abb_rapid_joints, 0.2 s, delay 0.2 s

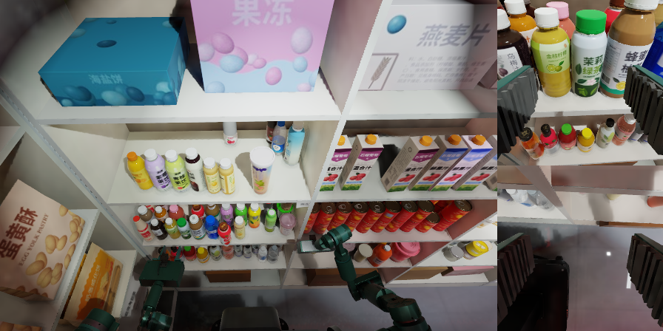R joints -71 78 85 -125 11 129 24, 395 -290 71, 26 -1 -97, 3 -100 2, 61. L joints 107 106 -71 -124 45 45 -26, 379 333 144, 93 -7 -36, -6 -100 3, 59. Camera -43 4 1257, 62 -1 -78, -2 -100 0
T_ROB_R: MoveAbsJ [-70.6,78.4,85.1,-125.1,10.8,128.6,23.8], vmax, fine, tool0;
T_ROB_R: g_MoveTo 61.4;
T_ROB_L: MoveAbsJ [107.2,105.7,-70.7,-124.4,44.9,45.4,-26.2], vmax, fine, tool0;
T_ROB_L: g_MoveTo 58.7;

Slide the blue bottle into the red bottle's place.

T_ROB_R: MoveAbsJ [-66.1,89.0,65.2,-123.0,-2.5,123.3,31.4], vmax, fine, tool0;
T_ROB_R: g_MoveTo 59.8;
T_ROB_L: MoveAbsJ [99.8,110.9,-61.1,-122.6,52.5,55.3,-24.9], vmax, fine, tool0;
T_ROB_L: g_MoveTo 56.9;
